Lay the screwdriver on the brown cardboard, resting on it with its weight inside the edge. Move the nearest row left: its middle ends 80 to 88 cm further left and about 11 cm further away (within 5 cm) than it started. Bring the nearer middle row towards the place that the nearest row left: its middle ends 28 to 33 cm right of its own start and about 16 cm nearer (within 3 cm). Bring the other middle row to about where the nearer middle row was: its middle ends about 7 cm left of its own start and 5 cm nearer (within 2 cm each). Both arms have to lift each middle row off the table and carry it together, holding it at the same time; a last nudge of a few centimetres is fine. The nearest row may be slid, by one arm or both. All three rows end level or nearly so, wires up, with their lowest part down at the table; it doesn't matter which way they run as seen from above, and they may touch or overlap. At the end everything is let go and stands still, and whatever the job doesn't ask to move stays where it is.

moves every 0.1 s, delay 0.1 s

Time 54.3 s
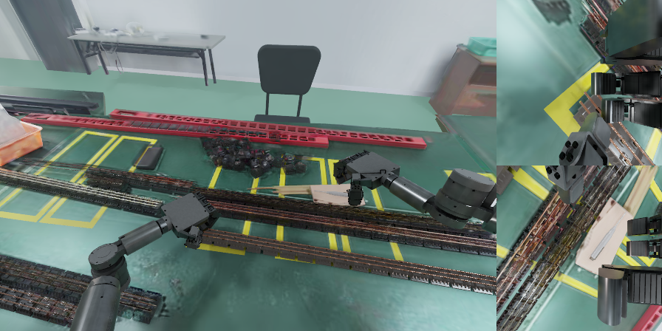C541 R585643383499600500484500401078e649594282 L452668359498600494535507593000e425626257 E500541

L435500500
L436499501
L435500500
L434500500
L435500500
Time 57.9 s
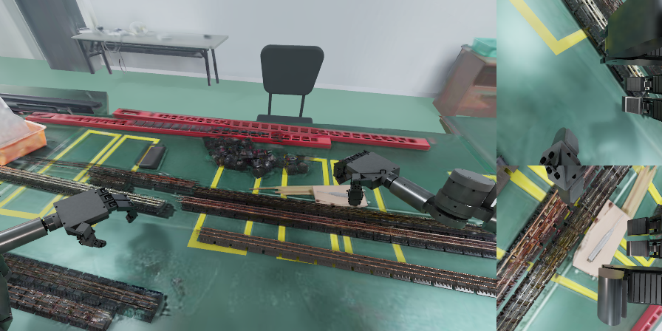C541 R585643383499600500484500401078e649594281 L400659356497600495533506594082e393627263 E500541

L569502491500498499500
L566501491
L568500491500498499500
L569501490
L570501490499498499500
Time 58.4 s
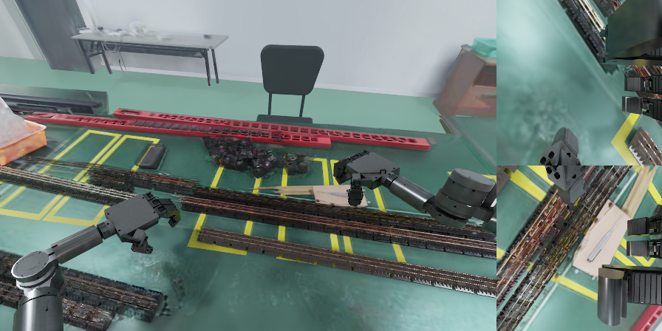C541 R585643383499600500484500401078e649594281 L441659351498600494530506595082e423628249 E500541

L570501490e556482479
L567500491500498500500e552478480
L565500491
L547500493499498499500
L529500495
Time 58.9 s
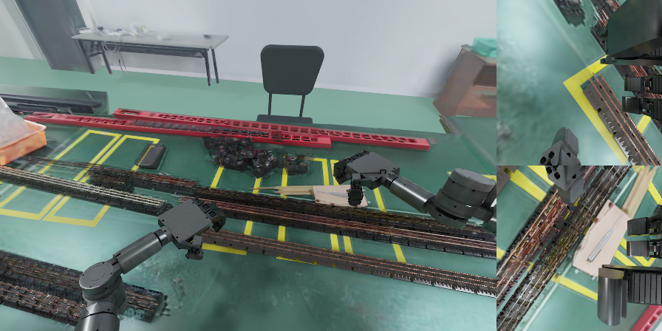C541 R585643382499600500484500401078e649594281 L472659347498600494527506596082e443621240 E500541

L514500498
L503501499e496503498
L500501500e495504498
hold
hold
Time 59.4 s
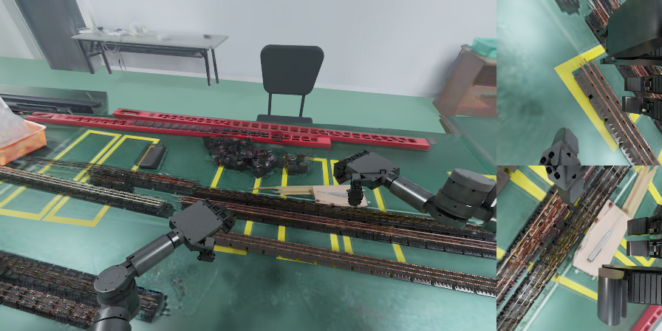C541 R585643383499600500484500401078e649594281 L474660346498600494527507596082e445620240 E500541

hold
L504500506500501500500
L507501512500502500500
L513504521500505500500
L518506529500506500500e488502535
L513511521500504500500e489502526
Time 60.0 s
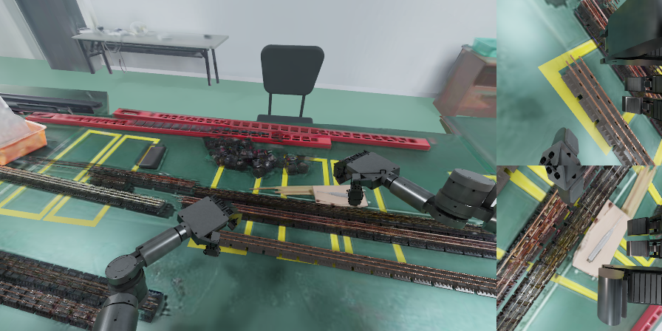C541 R585643383499600500484500401078e649594281 L480662354498600493533508594083e443620246 E500541

L506516512
L503518505
L500518502
L500513500
L500508500
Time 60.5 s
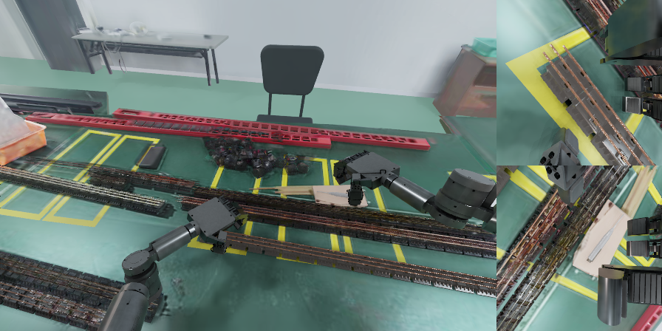C541 R585643383499600500484500401078e649594281 L482670357498600493534507594082e440620253 E500541

L500504500
hold
hold
hold
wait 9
L499501500500501500460
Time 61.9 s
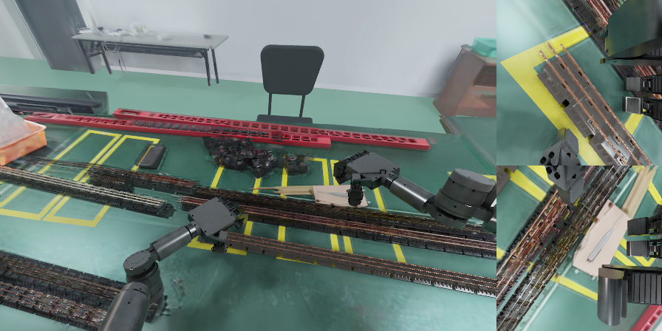C541 R585643383499600500484500401078e649594281 L482670358499600494534506594082e440620254 E500541

L499501500500501500460
L499501500500500500466
L499501500500499500460
L499501500500500500475
L500501500500500500475
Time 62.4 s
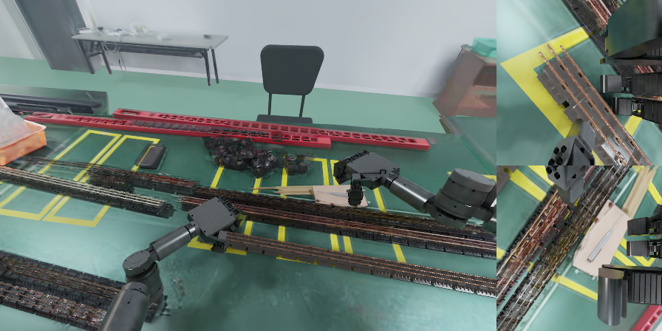C541 R585643382499600500484500401078e649594281 L482670358499600494535506594032e440620253 E500541

L500501500500500500475
L499497500
L498492500
L497492499
L497491500
L499495500
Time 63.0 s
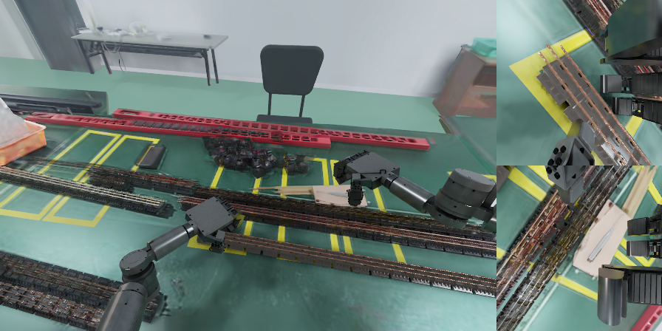C541 R585643383499600500484500401078e649594281 L480668357498600493534507594032e440620253 E500541

hold
hold
hold
L490500500
L480500501
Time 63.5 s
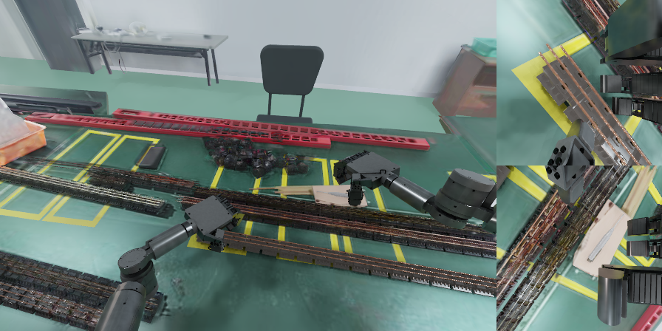C541 R585643382499600500484500401078e649594281 L479667357498600494535507593032e437622253 E500541

L460500501
L444500501
L438500502
L436500501
L434500502
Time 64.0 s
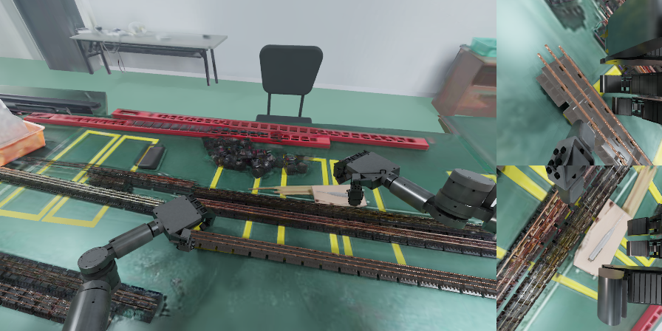C541 R585643383499600500484500401078e649594281 L451667358498600493535507594033e424627255 E500541

L434500502
L434499502
L433499502
L432500502
L432500502e460493518
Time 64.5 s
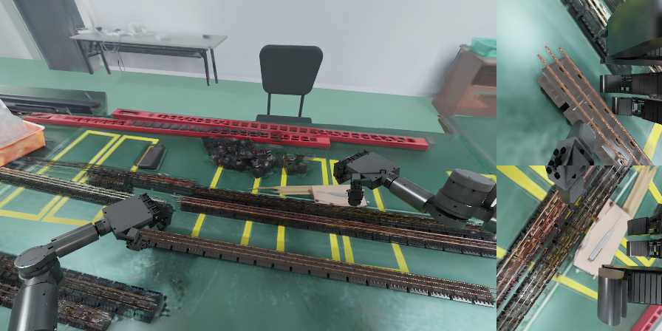C541 R585643383499600500484500401078e649594281 L415667358498600493535507594033e401628262 E500541

L434499502e460489519
L434499501
L436499501
L441499502
L455503501
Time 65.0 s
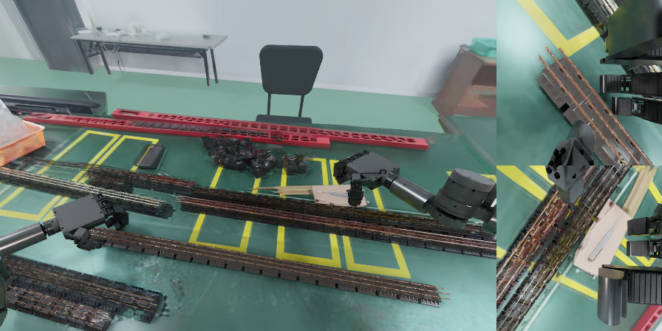C541 R585643383499600500484500401078e649594281 L378668359498600493535507594033e379620272 E500541

L471506501
L485506501
L495504500
L498502500500500500540
L498501501500500501540
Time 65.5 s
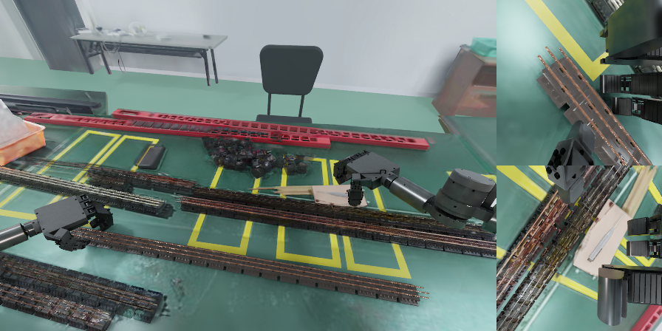C541 R585643383499600500484500401078e649594281 L373669359499600493535506594033e371614276 E500541

L499500501500500501540
L500499500500500500524
L500500500500500500517
L500500500500500500506
hold
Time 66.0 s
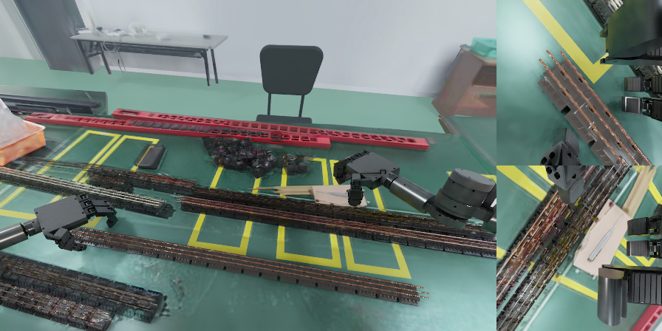C541 R585643383499600500484500401078e649594281 L372669360498600494535507594082e372615275 E500541

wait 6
L505495499
L511489499
L523481498
L534475496
L549483493
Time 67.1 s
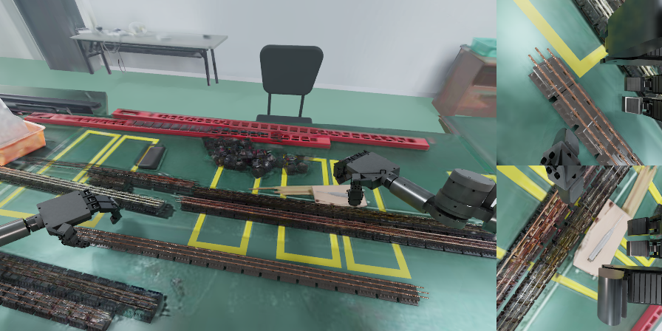C541 R585643383499600500484500401078e649594281 L384660359498600494534507594082e383622269 E500541

L559492492501499501500
L565497491
L569501490500498500500
L569501491
L567501491500498499500
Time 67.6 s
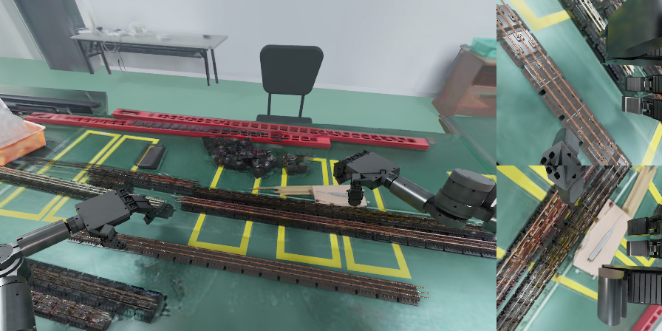C541 R585643383499600500484500401078e649594281 L416659354497600494532507595082e406629258 E500541

L567501490
L570501490500498499500
L570501490e556487478
L569500490500499500500e554482479
L567500491500498499500
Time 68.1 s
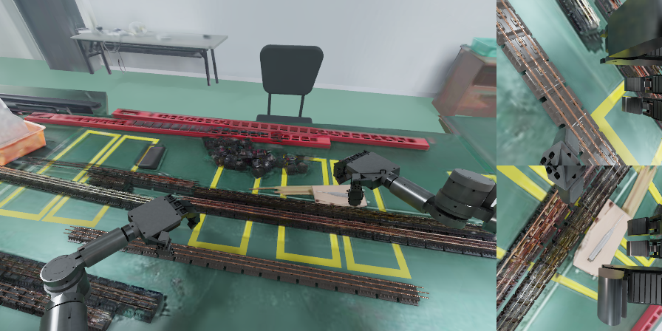C541 R585643383499600500484500401078e649594281 L453659349498600494529506595082e432626246 E500541

L563501491
L546499494499498499500
L531499496
L515500498e501499494
L503500499e495504497
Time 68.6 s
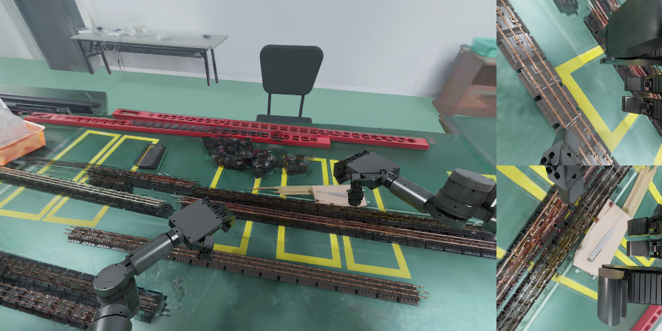C541 R585643382499600500484500401078e649594281 L475658346499600493527507596082e446619239 E500541

hold
hold
hold
L500501495500501500500
L500502491500503500500
L500508487500504500500
